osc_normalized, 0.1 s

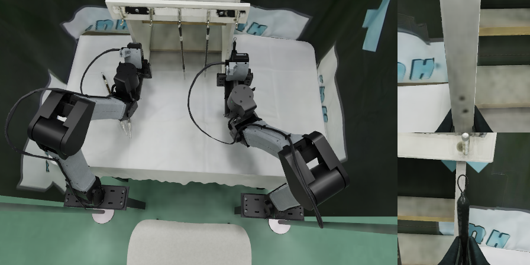R 421 -130 245, 99 4 9, 3 -100 6, 7. L 493 191 134, 99 3 -16, 3 -100 -1, 12. Camera -46 -47 871, 32 1 -95, 6 -100 1

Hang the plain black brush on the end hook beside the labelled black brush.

[0.000, 0.000, 0.000, 0.000, 0.000, 0.000, 1.00, 0.000, 0.000, 0.000, 0.000, 0.000, 0.000, 0.89]
